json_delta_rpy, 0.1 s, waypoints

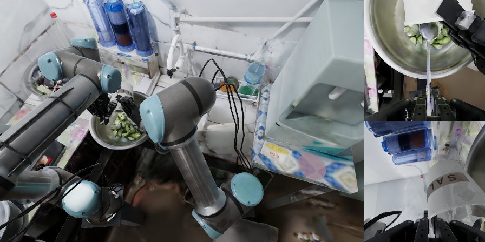R 421 205 225, 70 71 7, -6 15 -99, 9. L 297 248 240, -42 3 -91, -19 -98 6, 12. Camera -131 -43 930, 51 -4 -86, -6 -100 1

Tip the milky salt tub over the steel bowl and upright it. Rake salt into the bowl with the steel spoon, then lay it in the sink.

{"right": {"position": {"x": 1.5, "y": -0.4, "z": -0.2}, "rotation": {"roll": 0.1, "pitch": -0.1, "yaw": -0.1}, "grip": 0.00}, "left": {"position": {"x": -42.5, "y": -7.8, "z": -44.1}, "rotation": {"roll": -0.3, "pitch": -27.3, "yaw": 11.5}, "grip": 0.00}}
